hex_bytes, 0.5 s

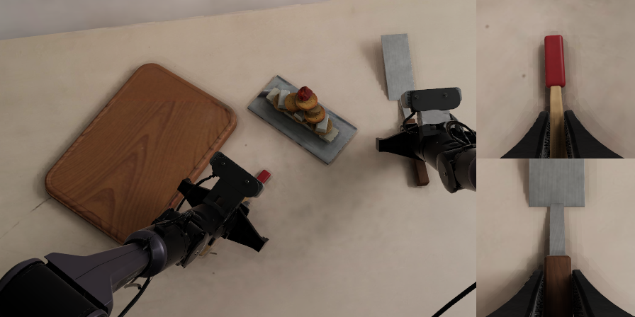R 307 936 469, -5 78 63, 100 0 9, 20. L 2 937 333, 37 79 50, 78 3 -62, 10. Camera 949, 0 91 41, 100 0 0

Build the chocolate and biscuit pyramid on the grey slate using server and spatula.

7F480C8077FF7FC80280B8267F87F780482A8067E8
